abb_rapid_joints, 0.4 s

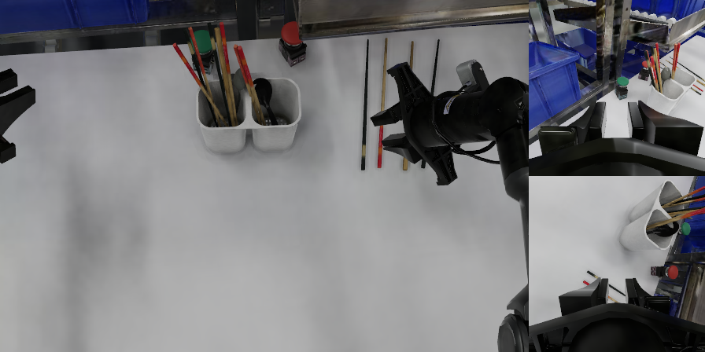R joints 0 116 -96 33 65 44, 453 -194 167, 24 47 -85, 77 44 47, 21. L joints 17 104 -81 -69 60 -91, 466 276 262, 65 -63 -44, -66 -75 9, 21. Camera 108 -30 1019, 31 0 -95, 1 -100 0
T_ROB_R: MoveAbsJ [-0.1,116.1,-95.6,32.5,64.5,44.2], vmax, fine, tool0;
T_ROB_R: g_MoveTo 21.4;
T_ROB_L: MoveAbsJ [17.2,103.7,-81.1,-68.9,59.5,-91.5], vmax, fine, tool0;
T_ROB_L: g_MoveTo 21.0;

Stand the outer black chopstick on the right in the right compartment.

T_ROB_R: MoveAbsJ [3.2,122.2,-87.6,4.1,47.5,22.0], vmax, fine, tool0;
T_ROB_R: g_MoveTo 21.7;
T_ROB_L: g_MoveTo 21.4;
